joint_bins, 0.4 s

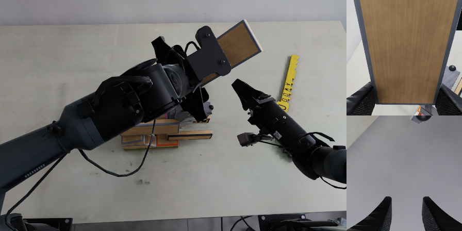R joints 0 87 -15 -37 -67 -115, 325 -180 210, 83 55 -6, -31 55 78, 31. L joints -58 99 -92 24 54 -2, 299 -49 293, 61 -31 -73, -76 -50 -42, 63. Camera 4 0 717, 44 -3 -90, -2 -100 2

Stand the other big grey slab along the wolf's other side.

110 97 121 69 132 149 76 128 127 141 132 118 122 58
